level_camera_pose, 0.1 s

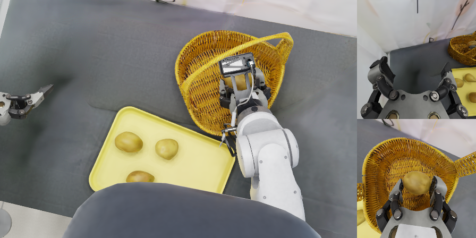R 136 949 250, -11 66 74, 98 -7 20, 72. L -299 804 233, 44 28 85, 89 0 -46, 121. Camera 1034, 0 99 17, 100 0 0
R534737313489566574598493520072 L425701308544528585589500454121

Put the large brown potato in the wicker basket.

R534740318493567573598493516031
